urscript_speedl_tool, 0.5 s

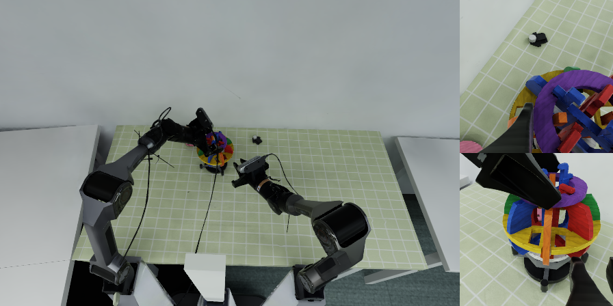R 51 799 485, -52 33 78, 83 1 55, 22. L -42 771 569, 66 67 34, 46 0 -89, 89. Camera 944, 2 83 55, 100 -2 0

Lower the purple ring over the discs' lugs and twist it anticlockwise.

speedl(in_tool([-0.120, -0.058, 0.075, -0.03, -0.33, -0.02]), a=5) # right
rq_move(197) # right
speedl(in_tool([0.000, 0.000, 0.000, 0.00, 0.00, 0.01]), a=5) # left
rq_move(133) # left
